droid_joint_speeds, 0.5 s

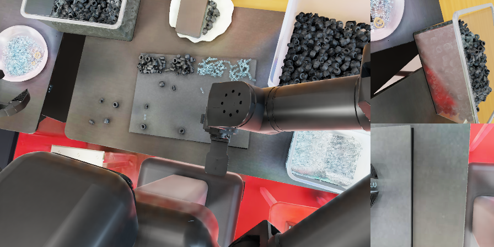R joints 66 -143 -37 -135 18 4 51, 250 -129 24, -1 0 -100, -6 100 0, 14. L joints 37 10 58 -140 7 42 -70, 267 438 127, 76 -32 -57, -39 -92 -1, 94. Camera 181 -170 850, 7 18 -98, 19 -97 -16

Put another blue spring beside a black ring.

[-0.06, 0.08, -0.04, -0.07, -0.14, 0.11, 0.06, 0.85, 0.00, 0.00, 0.00, 0.00, 0.00, 0.00, 0.00, 0.00]
